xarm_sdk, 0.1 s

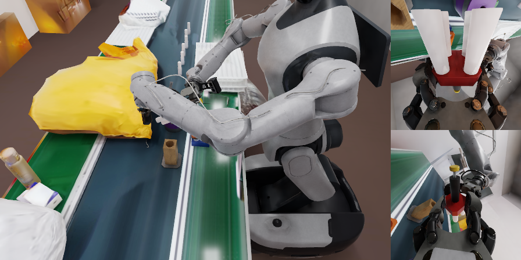R 374 -42 261, 11 97 23, 41 -26 87, 46. L 420 1 246, -38 -49 -79, 21 -87 44, 94. Camera 357 755 919, 0 -69 -73, -100 1 0
right.set_servo_cartesian([373.6, -42.1, 261.1, 75.0, -25.2, -179.7])
right.set_gripper_position(321)
left.set_servo_cartesian([420.2, 0.8, 245.7, 150.8, 25.7, 0.0])
left.set_gripper_position(665)

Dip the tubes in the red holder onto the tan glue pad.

right.set_servo_cartesian([374.6, -33.6, 263.2, 74.8, -25.2, -179.6])
right.set_gripper_position(322)
left.set_servo_cartesian([420.1, 0.9, 246.0, 150.8, 25.8, 0.0])
left.set_gripper_position(391)
